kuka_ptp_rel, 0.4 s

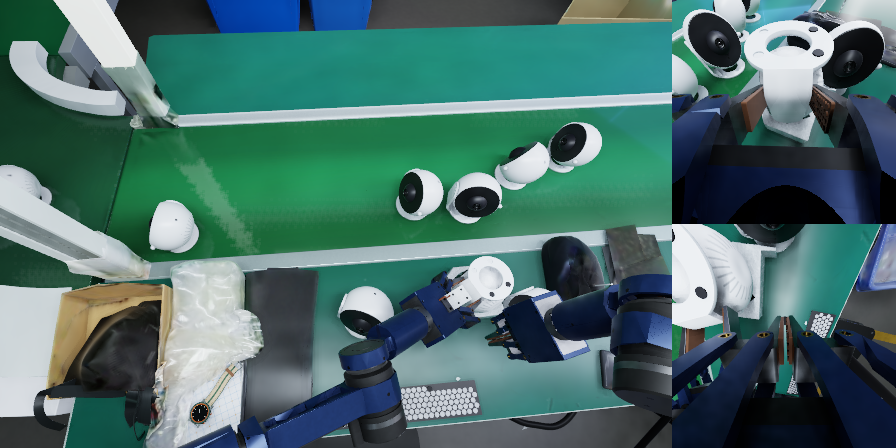R joints -3 37 -106 -84 -71 -40, 411 -293 150, -2 2 -100, -97 -26 1, 2. L joints 10 115 -31 -70 18 -22, 500 -268 119, 35 -70 -63, -89 -46 1, 44. Camera 367 1 780, 40 -2 -92, -3 -100 1

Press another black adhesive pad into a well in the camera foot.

R: PTP_REL {A1 1.34, A2 0.39, A3 4.04, A4 2.19, A5 -1.34, A6 -3.64}
R: GRIP(0.0)
L: GRIP(38.4)
